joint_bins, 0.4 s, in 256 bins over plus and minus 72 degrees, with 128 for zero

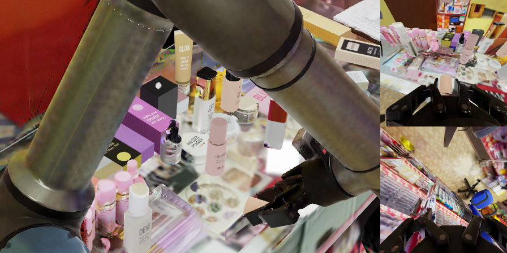R joints 45 -126 112 -96 -70 -41, 378 -363 416, 48 2 -88, -2 100 1, 88. L joints 99 -65 112 -99 -64 30, 330 612 22, -62 35 -71, 50 87 0, 49. Camera 35 -363 940, 14 78 -60, 99 -13 6

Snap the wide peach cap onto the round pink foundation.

128 128 128 128 128 128 255 128 128 129 127 128 128 27
